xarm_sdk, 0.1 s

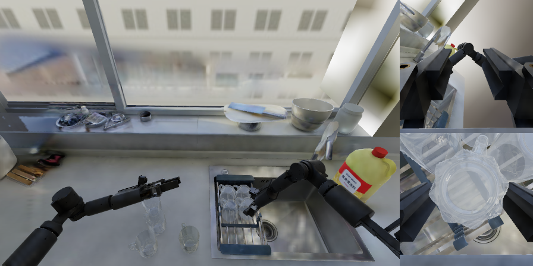R 580 -229 -1, 18 28 -94, 84 -55 0, 66. L 506 78 275, 18 -96 23, -76 1 65, 33. Base. Camera 116 0 805, 78 -1 -63, 0 -100 0
right.set_servo_cartesian([580.3, -229.4, -1.1, -179.7, -19.8, 56.6])
right.set_gripper_position(728)
left.set_servo_cartesian([506.1, 78.3, 275.1, 70.7, -46.5, 24.9])
left.set_gripper_position(366)
base.move(0.0, 0.0, 0.0)

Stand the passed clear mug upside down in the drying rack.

right.set_servo_cartesian([579.8, -229.5, -5.0, -179.7, -19.8, 56.6])
right.set_gripper_position(285)
left.set_servo_cartesian([506.3, 78.0, 274.9, 70.6, -46.5, 25.0])
left.set_gripper_position(378)
base.move(-0.1, 0.0, 0.0)
